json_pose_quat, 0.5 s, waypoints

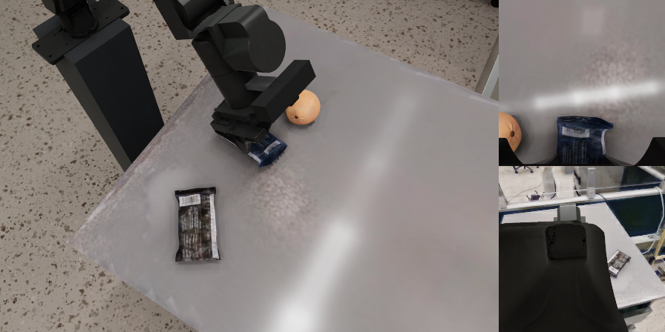R 448 19 25, 55 4 -83, 4 -100 -2, 46. Camera 658 -235 556, -30 35 -89, 75 66 1
{"arm": {"position": [0.448, 0.019, 0.025], "rotation": [0.015, -0.957, -0.017, -0.289], "gripper": 0.046}}

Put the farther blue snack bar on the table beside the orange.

{"arm": {"position": [0.463, 0.022, 0.024], "rotation": [0.012, -0.951, -0.023, -0.309], "gripper": 0.001}}
